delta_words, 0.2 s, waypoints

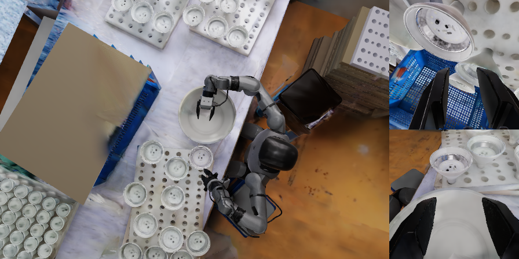R 39 1260 159, -14 43 -89, -99 2 16, 49. L 38 1290 -98, -41 77 49, -28 41 -87, 29. Camera 1504, 0 100 8, 100 0 0

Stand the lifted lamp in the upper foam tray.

R left 1 tipaway 0 open 1 L right 10 up 3 near 7 tipright 4 open 1
